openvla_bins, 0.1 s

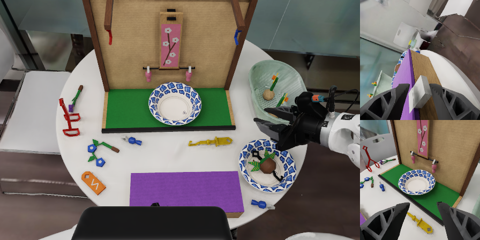R 204 -11 727, -64 -30 71, 72 -56 41, 32. L 19 260 763, 91 -7 41, -15 87 47, 24. Camera 847, 6 -53 -84

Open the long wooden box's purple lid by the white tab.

128 128 128 128 128 128 120 129 119 120 114 129 124 78
